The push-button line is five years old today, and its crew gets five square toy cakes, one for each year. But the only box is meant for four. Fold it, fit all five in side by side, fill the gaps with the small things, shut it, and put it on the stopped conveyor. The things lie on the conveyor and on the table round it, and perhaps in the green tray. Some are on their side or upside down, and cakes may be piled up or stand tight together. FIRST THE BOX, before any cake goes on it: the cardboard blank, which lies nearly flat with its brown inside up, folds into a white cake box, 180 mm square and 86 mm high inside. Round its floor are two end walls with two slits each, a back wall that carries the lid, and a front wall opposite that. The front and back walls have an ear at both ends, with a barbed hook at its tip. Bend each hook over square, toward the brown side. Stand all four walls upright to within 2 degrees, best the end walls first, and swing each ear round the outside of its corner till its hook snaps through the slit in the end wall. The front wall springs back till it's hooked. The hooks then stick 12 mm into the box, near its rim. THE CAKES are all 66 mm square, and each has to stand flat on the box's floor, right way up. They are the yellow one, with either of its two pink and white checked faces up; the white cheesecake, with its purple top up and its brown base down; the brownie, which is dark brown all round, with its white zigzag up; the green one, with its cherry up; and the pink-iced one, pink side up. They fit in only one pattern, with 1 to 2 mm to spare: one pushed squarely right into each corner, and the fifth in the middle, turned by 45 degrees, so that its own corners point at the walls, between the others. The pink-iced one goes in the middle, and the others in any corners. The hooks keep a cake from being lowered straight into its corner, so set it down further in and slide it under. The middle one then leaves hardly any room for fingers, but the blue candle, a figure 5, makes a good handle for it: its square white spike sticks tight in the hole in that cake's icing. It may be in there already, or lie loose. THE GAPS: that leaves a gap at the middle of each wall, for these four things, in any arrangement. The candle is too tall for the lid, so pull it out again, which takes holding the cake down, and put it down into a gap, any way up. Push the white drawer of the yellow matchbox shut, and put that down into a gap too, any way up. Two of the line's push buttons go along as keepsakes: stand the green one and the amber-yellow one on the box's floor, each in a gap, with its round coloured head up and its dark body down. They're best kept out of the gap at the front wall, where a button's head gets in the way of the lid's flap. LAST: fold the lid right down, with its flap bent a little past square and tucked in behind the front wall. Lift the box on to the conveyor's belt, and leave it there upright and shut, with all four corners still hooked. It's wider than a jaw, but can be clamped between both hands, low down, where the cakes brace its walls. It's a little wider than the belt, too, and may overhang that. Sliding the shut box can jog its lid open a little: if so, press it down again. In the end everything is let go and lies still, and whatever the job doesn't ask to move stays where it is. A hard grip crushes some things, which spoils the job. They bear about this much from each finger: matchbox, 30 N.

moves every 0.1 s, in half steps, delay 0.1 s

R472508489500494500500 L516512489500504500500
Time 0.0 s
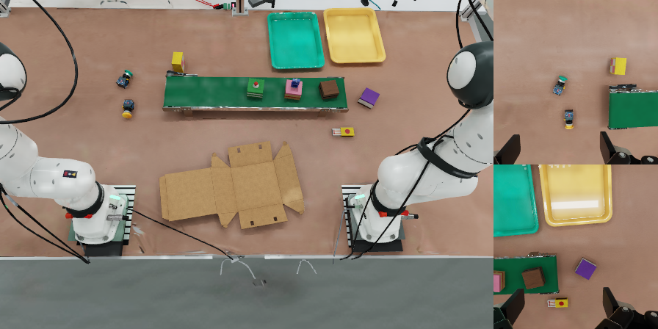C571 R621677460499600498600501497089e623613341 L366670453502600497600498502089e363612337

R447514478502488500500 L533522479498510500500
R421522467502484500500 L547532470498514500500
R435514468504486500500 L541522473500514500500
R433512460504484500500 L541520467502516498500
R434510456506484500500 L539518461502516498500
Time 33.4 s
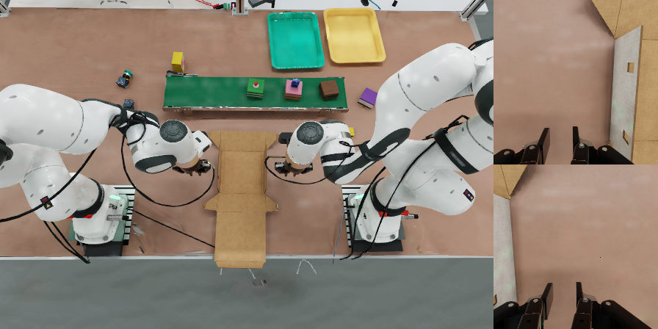C571 R540762339500600500600500499030e620612338 L450760336501600499600499502030e376608310

R500492606 L492508604
R500492604 L492512606
R501492600 L492516606
R501492600 L492520608500502506500
R499494596 L492522606500502506500
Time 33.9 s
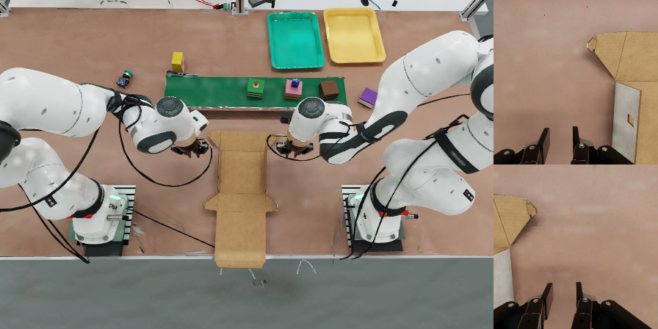C571 R542762360499600500600501499030e622613342 L447758356502600500600498503030e376609315

R497494588 L495524598500502506500
R496494570 L495524580500504506500
R496500558 L496530568500504506500
R496504548 L496532558500504506500
R497506542 L494534554500502506500
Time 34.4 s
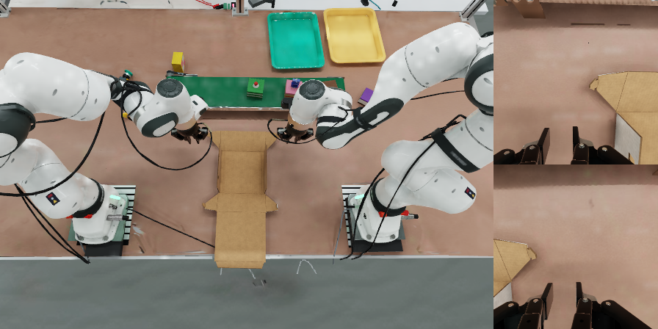C571 R543763371499600500600501499030e623615345 L447759367503600499600497503030e379610319

R495506538 L494532550502502506500
R495504534 L494532546502502506500
R495504530 L497530542502502506500
R497504530 L497528540502504506500
R497504530 L497528540502504506500
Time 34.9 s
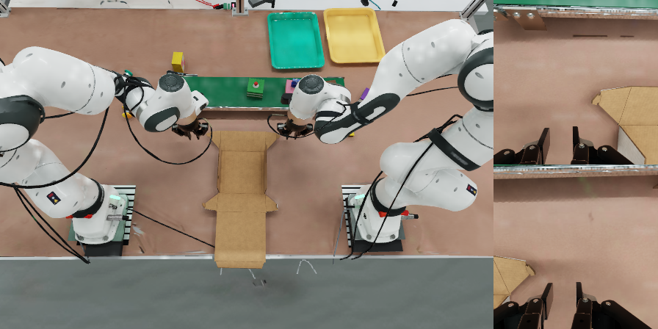C571 R543764376499600501600501499030e622616348 L446761371502600499600498503030e381611323

R497504530 L495528542
R495502524 L495528536
R495502518 L493526532
R496500514500494500500 L495524526
R496500512500494498500 L495522524
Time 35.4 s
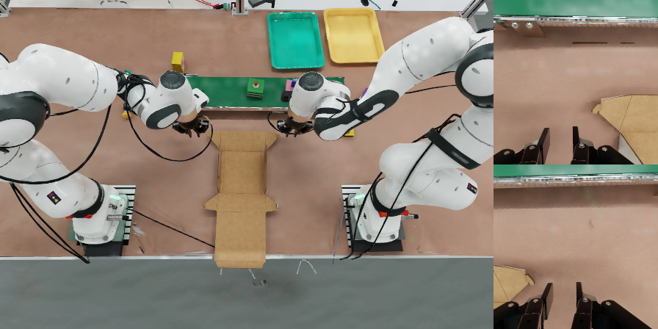C571 R543765378499600500600501499030e622617350 L446761374502600499600498503030e382612325

R498498512 L495522522
R498498512 L493522522
R496498510 L495520518
R498500506 L500516512
L502508506
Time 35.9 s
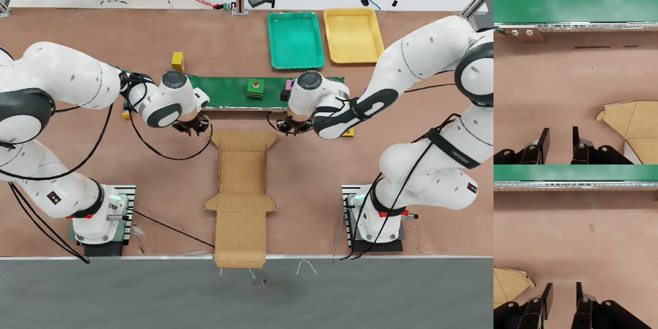C571 R543764380500600501600500501030e622617351 L445764376499600500600501500030e383613327

L504502502
L502496498
L500494498
L500494498
L500494496
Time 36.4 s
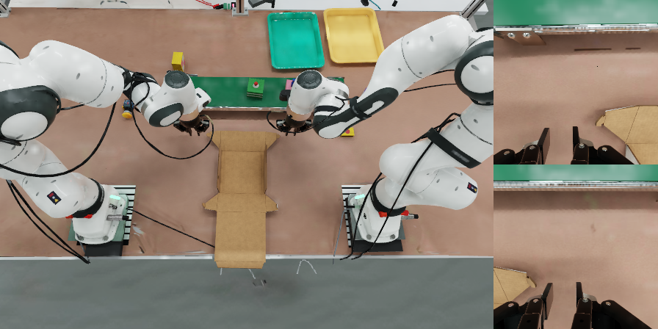C571 R543765379500600500600500501030e623618352 L446765377499600500600501501030e385613328

L500494496
L498494496
L498496496
L498496496
L498496496
R502498498500504500500 L498494502500502498500
R504498496500506500500 L500494508500506498500
R504498496500506500500 L500494508
R504498496500506500500 L498494506
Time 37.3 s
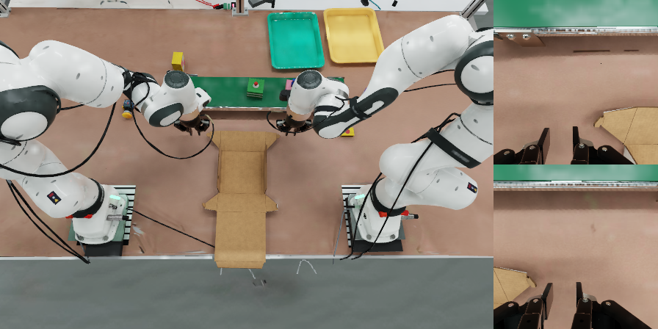C571 R543765379500600500600500501030e622618352 L446765377499600500600501501030e385613328

R502518496500506500500 L498516506
R502540496500506500500 L498536506
R500558496 L498558506
R492568494 L498576504
R486550492498504504500 L498568506
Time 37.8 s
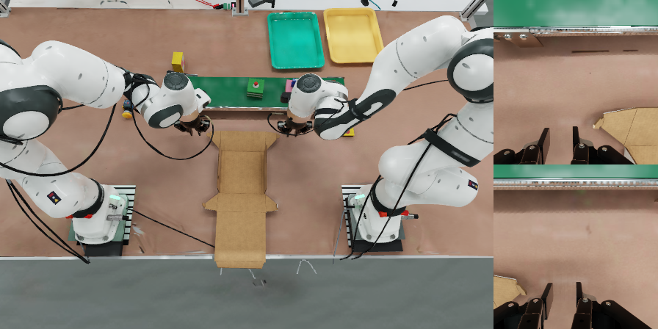C571 R545771380502600502600498501030e620619355 L446768377501600501600499500030e386614330

R484532491496504506500 L500552508
R484516495496504506500 L500534512
R480506499498504504500 L510520514
R474504501 L517514517
R470502497 L523512515
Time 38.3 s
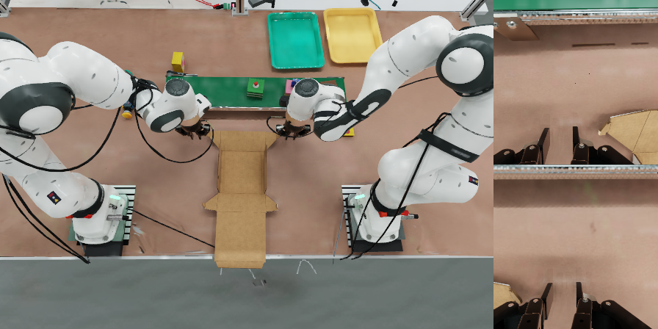C571 R543774379501600500600499500030e618622359 L446772377501600501600499500030e389616333

R470502495 L526514511
R476500493 L524514505
R480500493 L522512499
R482498493 L522510497
R480494491 L520508497496500504500
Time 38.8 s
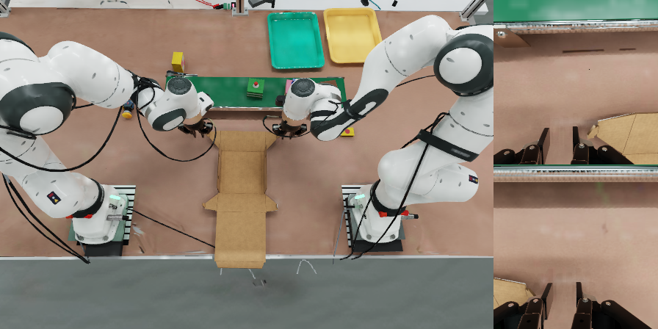C571 R540773379500600501600500501030e617623359 L449771378502600502600498499030e389616333

R478492491 L520506497496500504500
R478490489496506502500 L520504497496500504500
R476490489496506502500 L522504499496500504500
R478492491496506500500e494502502 L522504499496500504500
R478492493496506500500 L522504501496500504500
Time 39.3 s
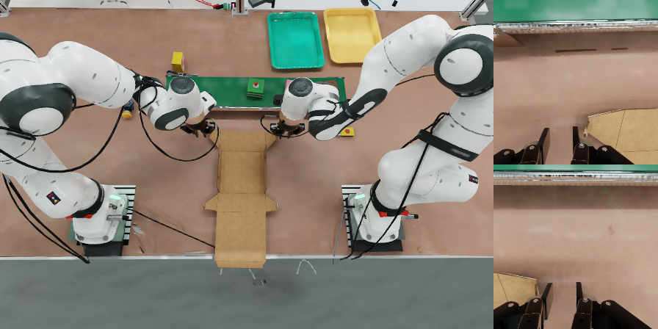C571 R537771380500600502600500502030e617623359 L452770378502600502600498499030e390616332

R478492493496506500500 L522504501496500504500
R482494491494506500500 L518506501496500504500
R486496490494506500500 L514508500496500504500
R490498490494506500500 L510510498496500504500
R492500490494504500500 L506512498496500504500
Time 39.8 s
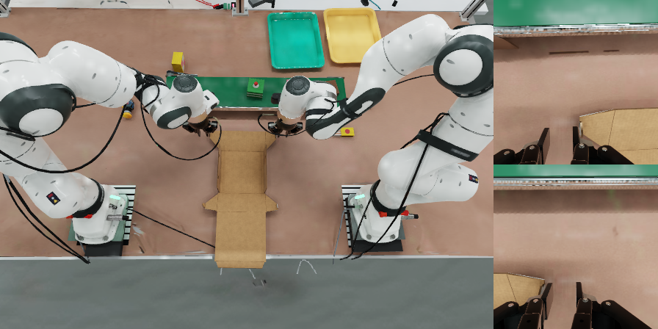C571 R535770380500600502600500501030e616623359 L454768378502600501600498499030e390617332

R492502488494504500500 L506514498
R492502488494504500500 L506514500
R492502490 L504512500
R494500494 L502506500
R496500496
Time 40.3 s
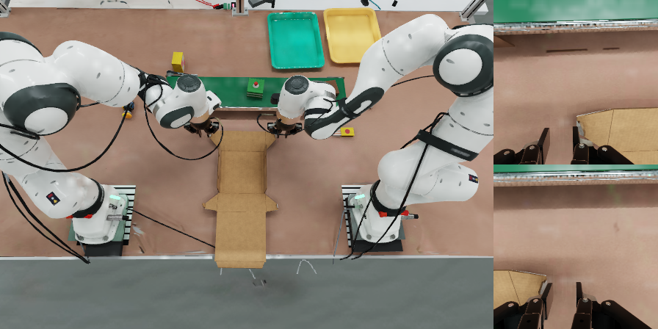C571 R534771379500600500600500499030e616623360 L455770378500600500600500499030e391618333

hold
L498494500
L498494500
L498494500
L498494500
L498494500
L498494500
L498494500
R506468502 L492466500
R512438502 L486438500
R504420494504504500500 L481432469
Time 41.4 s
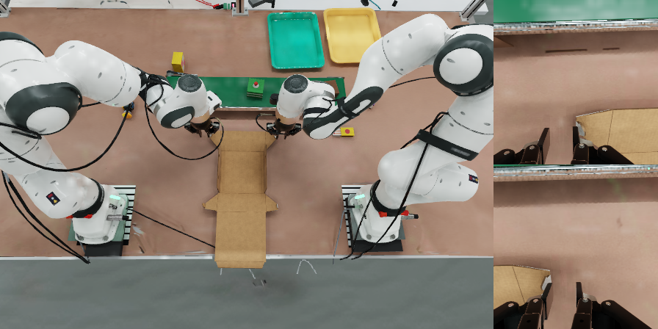C571 R532768377499600496600501498030e617622358 L455769378500600500600500499030e390617332

R504416488510510500500 L478436441
R511440484512510496500 L477456427
R507460472514512494495 L477474407
R497472466512516494495 L478488399
R485476461512522496495 L478494397
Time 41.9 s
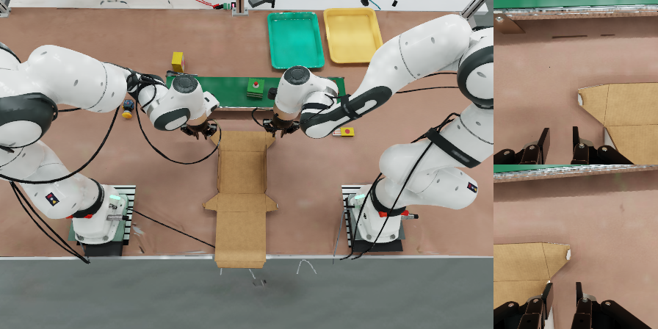C571 R527754371496600497600504493025e620616348 L453761368499600500600501499030e384612324

R475480459512526498493e463472425 L480496397
R471484459514528498494 L482494397
R469488463514528498494 L483492401
R465494465516528499494 L481492401
R459498463516528501494 L481490401
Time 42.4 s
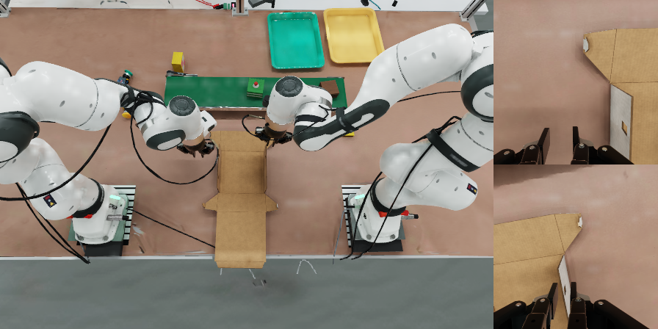C571 R519749359495600498598504480018e615613340 L451761348498600498600502499030e380610316

R453500462516528501494 L481490405
R449500466516528503494 L481490405
R445500474518530503494 L481492405504498496500
R441496478518530505494 L483492407504498496500
R443496478516528505493 L483492407504498496500
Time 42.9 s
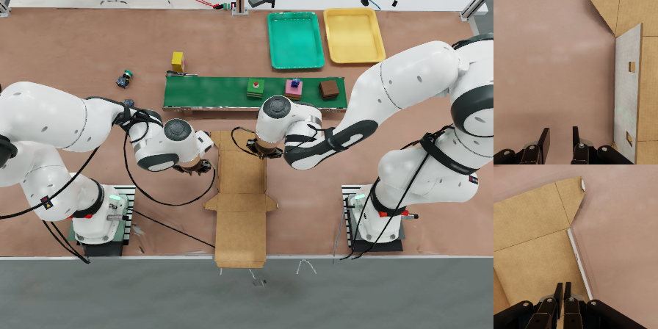C571 R511750346496600502594505466006e606612333 L449761330497600498600503499030e376608309

R445498480516524507493 L483492409504500494500
R451504480512522506494 L483492411504500494500
R453520478508522506500 L483502413504500494500
R453534474506520504500 L483512415504498494500
R461540479502518504500 L486516429504498494500
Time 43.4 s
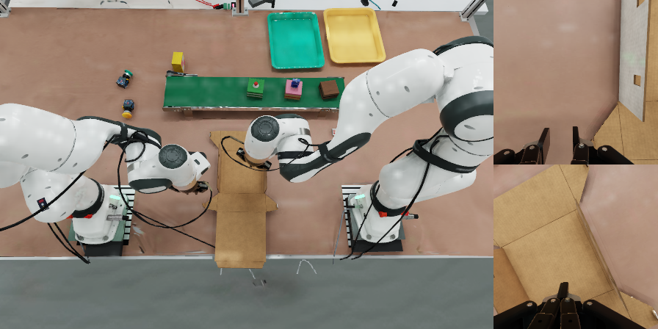C571 R502750338493599510589511455000e600614334 L448761311497600499600503499030e373608304

R470558487500514502500 L490512456502500494500
R480572501500510502500 L493508480
R486584510502506502500 L496504496
R488590510 L498502500
R486590506
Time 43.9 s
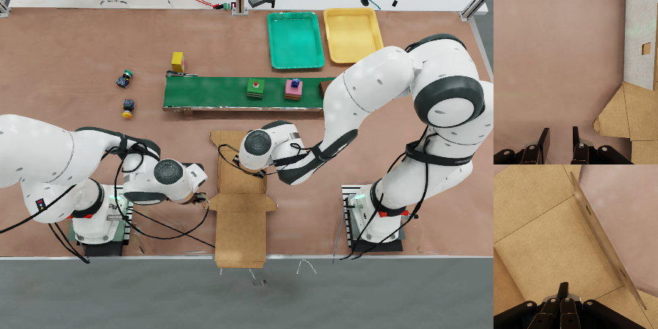C571 R500762336495599511587510451000e591620342 L446762306498600500600502499030e373608302

R486582504
R486566504e451536514 L496502500
R486552506e460526503 L496502500
R488540508502502506500
R488530508504502506500 L500498504
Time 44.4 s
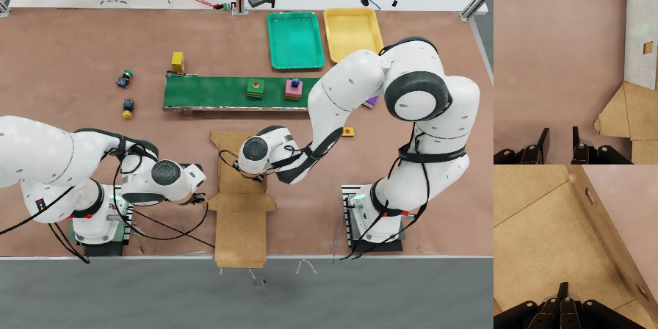C571 R499774336495599509586509450000e584627347 L446763305500600500600500500030e373608302

R490528508504502506500 L502498504
R492524508504502506500 L502496506
R492522508502502504500e480508487 L502496506
R494520506e481504483 L500496506
R494516506 L500498504
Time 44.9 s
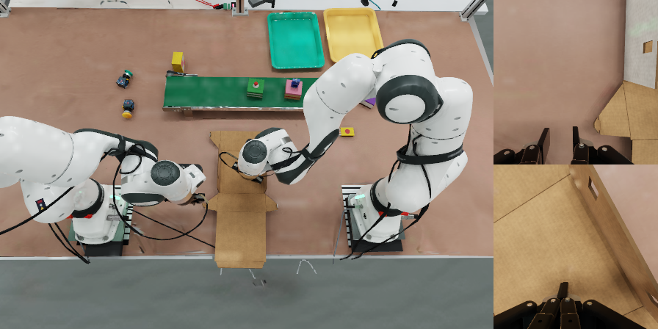C571 R499778336495599510586510451000e581629347 L446763306500600500600500499030e373608302

R494512502
R496512502
R496512504500504504500
R496514504500504504500e486502486
R496516504500504504500e485502483
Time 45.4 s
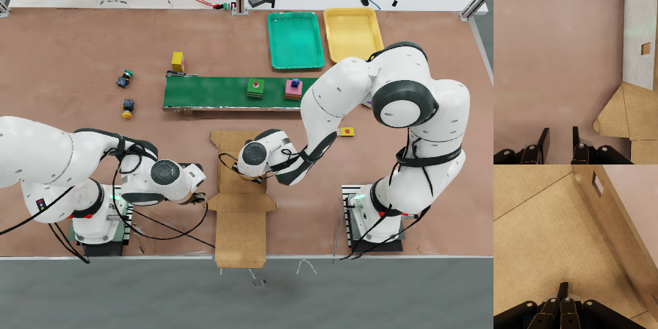C571 R498780336494599511587510451000e579629345 L446763306500600500600500499030e373608302

R500500500500500500500 L500500500
hold
hold
R504500504
R504500508
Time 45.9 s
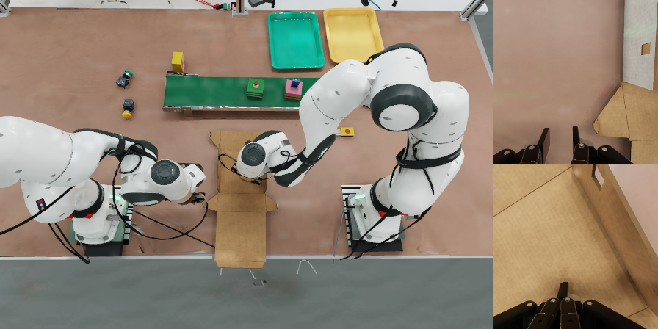C571 R498780335495599511587510451000e578629344 L446763306500600500600500499030e373608302

R504500508e506502512
R504500506e506502512
R504500506
R504500504
hold
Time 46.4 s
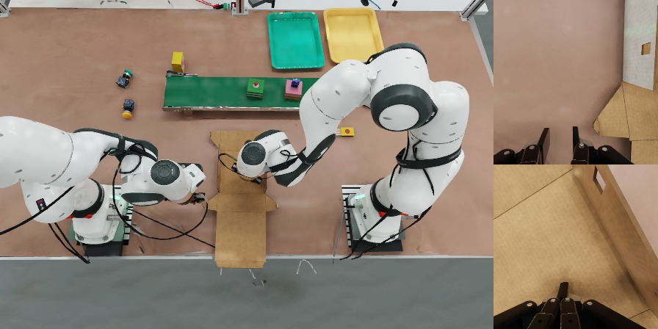C571 R498779336495599511587510451000e578629344 L446763306500600500600500499030e373608302

hold
R504502496
R504504496
R502502496
hold
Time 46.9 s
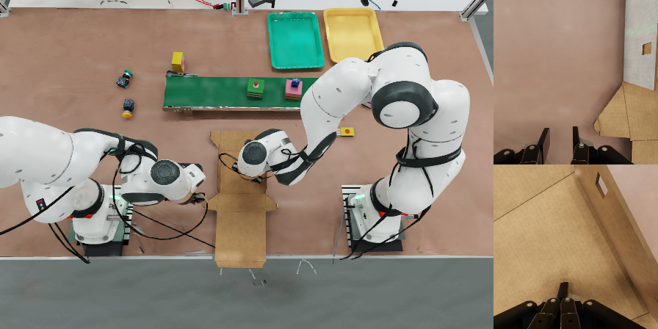C571 R498780336494599511587510452000e579629345 L446763306500600500600500499030e373608302

hold
hold
hold
hold
R500502502 L502522500
R500504502 L500542500
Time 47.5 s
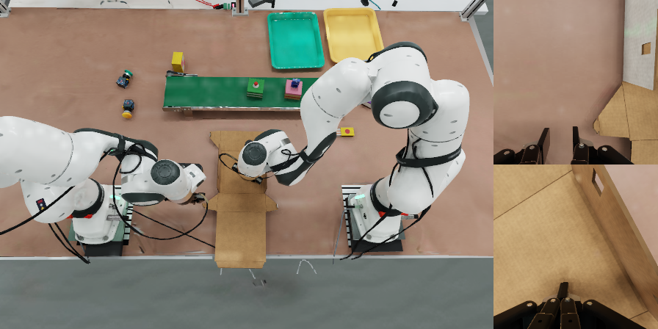C571 R498779336494599511587510451000e579629345 L446763306500600500600500499030e374608303

R500506502 L500564500
R500508502 L500584494
R500508502 L501578484492496502500
R500510500e488500486 L501562476488496502500
R500512500e487500484 L505542478490496502500
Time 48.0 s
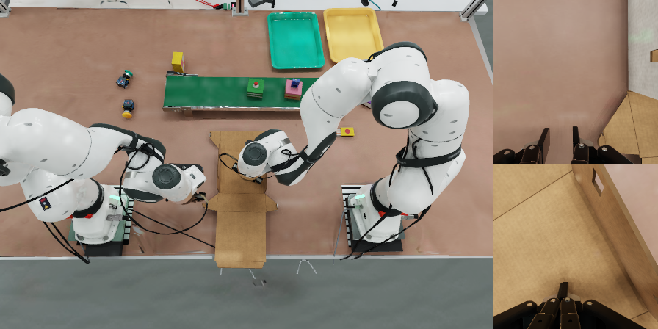C571 R498780336494599511587510451000e578629345 L445770308499600503600501497030e380609307

R500514500 L509526482492496500500
R500516500 L510520486494496498500
R500516500 L516518487494496498500
R502516500 L520520487496496498500
R502516500 L522516487
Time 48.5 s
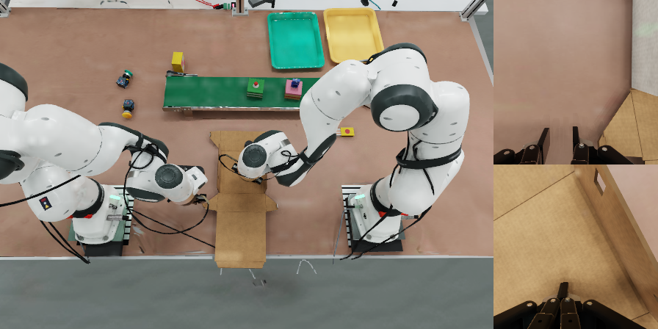C571 R498779336494599513587511453000e578629343 L447772307500600502600500498030e385610310

R502516500e485502481 L522512487
R502516500e485502479 L520508487
R502516500 L514506486
R502516500 L510502488
R502516500 L508502490
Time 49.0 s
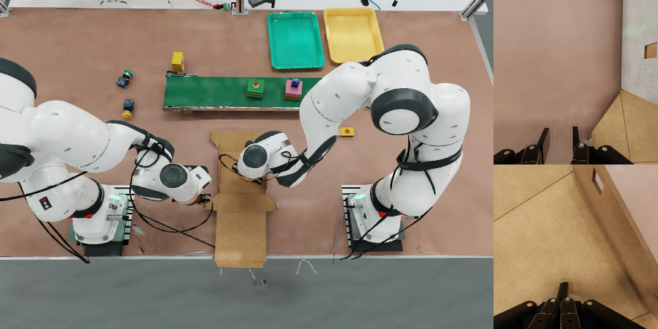C571 R498779336494599513587512452000e577628341 L451772307501600501600499499030e387611312

R502516500 L506500490
R502516500 L506500490
R502516500 L506498488
R502516500e486504486 L506498488
R502516500e487504484 L506498486
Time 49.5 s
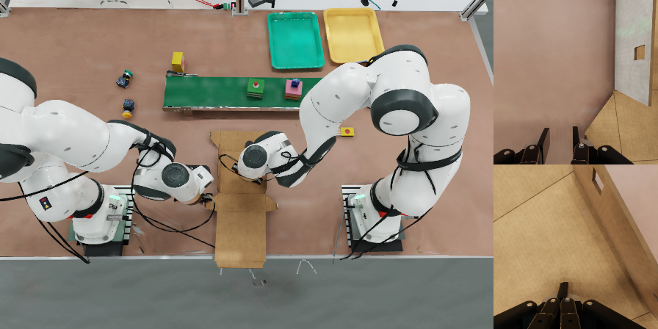C571 R498779336494599513586512451000e577628341 L452771308502600501600498499030e387611312

R502516500 L507498484
R502516500 L507496482
R502516500 L507496482
R502516500494498498500 L503498482
R502516500494498498500 L501500482
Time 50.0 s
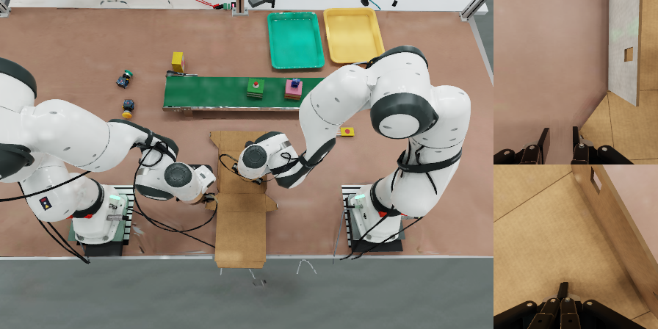C571 R498779336494599513586512451000e577628339 L454770308502600502600498499030e387611312

R502516500494498498500 L497502482
R502516500 L497502482496500504500
R502516500 L495502482496500504500
R502516500 L495502482496500504500
R502516500 L497502484
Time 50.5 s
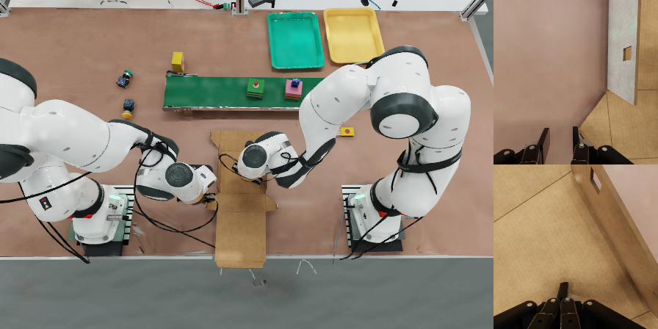C571 R498779336494599513586512450000e577628339 L454770307501600501600499500030e387611311

R502516500 L498502490
R502516500
R502516500
R502516500
R502516500
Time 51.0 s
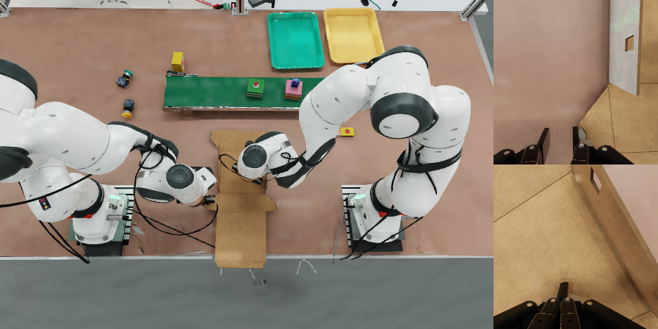C571 R498779336494599513586512450000e577628339 L454770305500600500600500499030e387611311

R502516500
R502516500 L494472502502504500500
R502516500 L488444500502508500500
R502516500 L492442500508522498500
R502516500 L496444508518536493500
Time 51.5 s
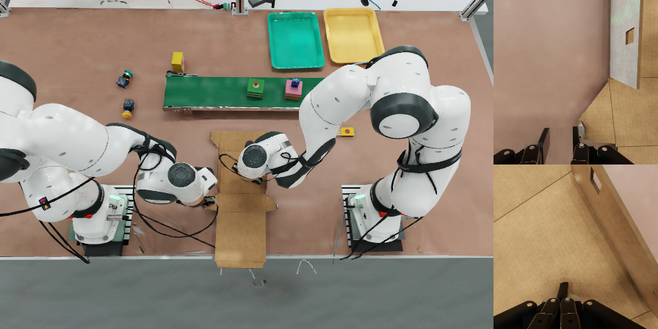C571 R498779336494599513586512450000e577628339 L454768303498600497600502495030e385611309

R502516500 L500458512522544491500
R502516500 L498474514524548493500
R502516500 L495484516526550495505
R502516500 L497490518526550495505
R502516500 L499490518526550495507
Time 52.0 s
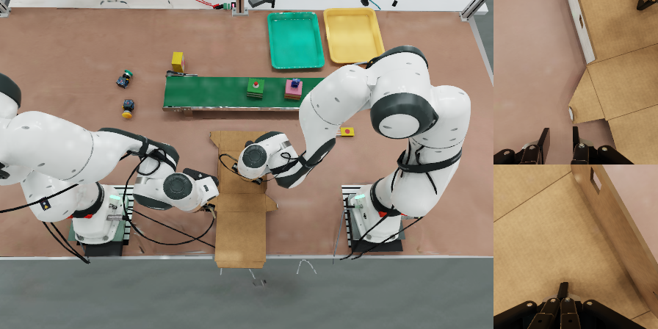C571 R498779336494599513586512450000e577628339 L455764301502600507593501464034e381609306

R502516500 L503492516524548495500
R502516500 L508492514524546495500
R502516500 L510494510524544495500
R502516500 L512494508524544497500
R502516500 L514496506522544499500
